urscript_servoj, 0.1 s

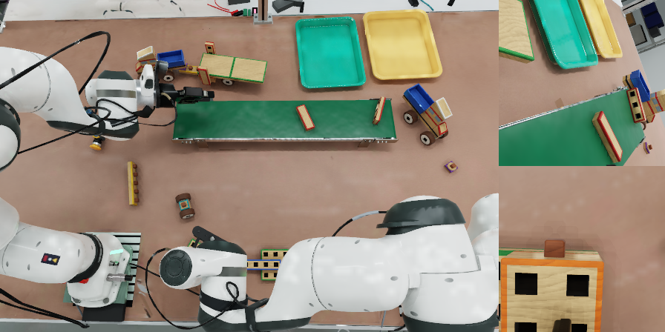R joints 98 43 -7 -90 6 131 116, -33 168 66, 0 -2 -100, -45 -89 2, 0. L joints -11 16 -8 -134 -104 125 82, 499 175 176, 19 -91 -37, -30 -41 86, 55. Camera -22 4 1024, 31 4 -95, 1 -100 -4
servoj([1.7143, 0.7494, -0.1279, -1.5756, 0.1079, 2.2924, 2.0258]) # right
rq_move(254) # right
servoj([-0.1842, 0.2820, -0.1381, -2.3336, -1.8154, 2.1792, 1.4246]) # left
rq_move(98) # left

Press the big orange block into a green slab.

servoj([1.7123, 0.7604, -0.1282, -1.5536, 0.1090, 2.2907, 2.0338]) # right
rq_move(255) # right
